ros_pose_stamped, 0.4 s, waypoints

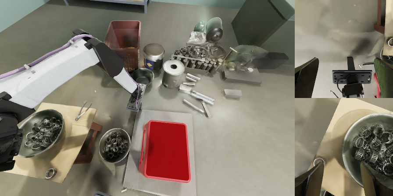R 269 109 453, 69 41 -60, 50 -87 -2, 56. L 270 351 510, 46 -1 -89, 0 -100 1, 87. Camera -150 0 811, 11 -46 -88, -97 -24 0
right_pose: {position: {x: 0.2689, y: 0.1088, z: 0.4530}, orientation: {x: -0.864, y: -0.227, z: -0.432, w: 0.127}}
right_gripper: {position: 0.0560}
left_pose: {position: {x: 0.2699, y: 0.3510, z: 0.5102}, orientation: {x: 0.971, y: 0.003, z: 0.238, w: 0.004}}
left_gripper: {position: 0.0870}

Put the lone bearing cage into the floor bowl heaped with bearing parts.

right_pose: {position: {x: 0.2139, y: 0.1712, z: 0.3735}, orientation: {x: -0.852, y: -0.237, z: -0.447, w: 0.138}}
right_gripper: {position: 0.0556}
